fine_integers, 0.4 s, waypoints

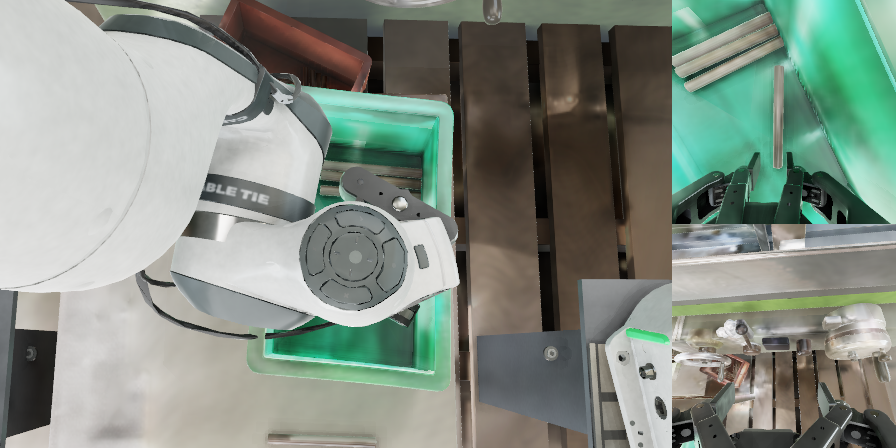R 346 -493 467, 49 2 -87, -4 -100 -4, 89. L 67 -72 39, 3 -10 -99, -51 -86 7, 33. Camera 1 -7 809, 18 -5 -98, 0 -100 5
34603,-49332,46695,-30061,780,-7914,8920,6733,-7214,3868,29480,-8042,859,3286

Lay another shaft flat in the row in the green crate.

34604,-49331,46694,-30061,780,-7915,8920,6775,-7818,2086,29235,-8055,954,3344
